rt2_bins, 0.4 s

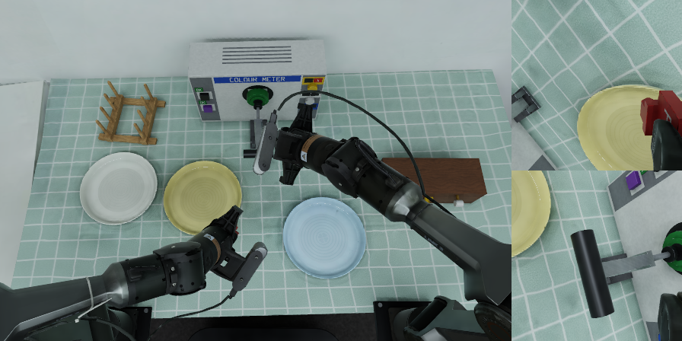R 339 -31 213, 58 45 -68, 81 -25 53, 0. L 174 67 125, 44 -19 -88, -67 58 -46, 8. Camera 3 -5 858, 38 2 -92, 0 -100 -2

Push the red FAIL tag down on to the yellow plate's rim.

0 134 164 124 123 155 135 255 127 133 124 125 134 161 255
